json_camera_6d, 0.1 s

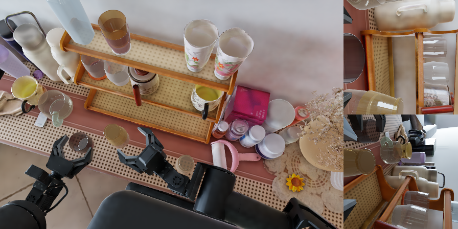R -129 78 676, -72 -51 47, 65 -72 22, 82. L -316 93 760, 41 -81 42, 91 39 -13, 92. Camera 814, 0 -32 -95
{"right": {"position": [-0.129, 0.078, 0.676], "rotation": [-0.230, -0.471, -0.852, 0.654, -0.723, 0.223], "gripper": 0.082}, "left": {"position": [-0.316, 0.093, 0.760], "rotation": [0.066, -0.438, -0.897, 0.910, 0.395, -0.126], "gripper": 0.092}}

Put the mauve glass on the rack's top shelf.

{"right": {"position": [-0.069, 0.098, 0.662], "rotation": [-0.200, -0.506, -0.839, 0.753, -0.627, 0.199], "gripper": 0.089}, "left": {"position": [-0.315, 0.089, 0.762], "rotation": [0.063, -0.436, -0.898, 0.911, 0.393, -0.127], "gripper": 0.078}}
